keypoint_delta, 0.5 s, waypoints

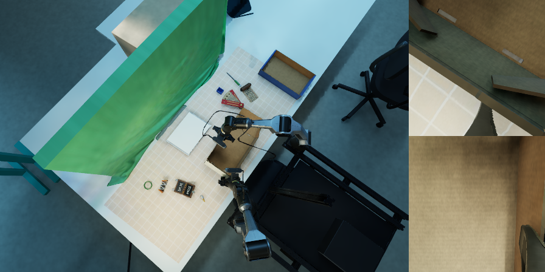R 108 1164 231, -12 98 -17, -82 0 57, 2. L 140 1163 -10, -18 95 26, 98 20 -4, 61. Camera 1218, 0 98 21, 100 0 0

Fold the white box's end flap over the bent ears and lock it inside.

R503508495504499500513500496 L477518463580471535531506546
